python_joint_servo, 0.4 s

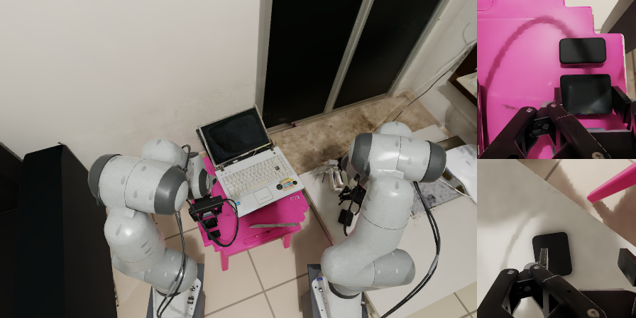R joints -1 27 -19 -143 36 145 -20, 337 -427 114, -21 29 -93, 55 83 13, 77. L joints -17 4 1 -161 -24 140 -12, 243 194 188, -42 -15 -90, -34 94 0, 55. Camera -190 40 1388, 53 3 -85, 1 -100 -2
right.servo_j([-0.016, 0.476, -0.336, -2.493, 0.633, 2.525, -0.356])
right.gripper.move(0.077)
left.servo_j([-0.300, 0.075, 0.023, -2.803, -0.426, 2.450, -0.218])
left.gripper.move(0.055)

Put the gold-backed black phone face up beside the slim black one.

right.servo_j([-0.057, 0.511, -0.226, -2.570, 0.791, 2.838, -0.534])
left.servo_j([-0.300, 0.104, 0.017, -2.793, -0.443, 2.468, -0.212])
left.gripper.move(0.068)
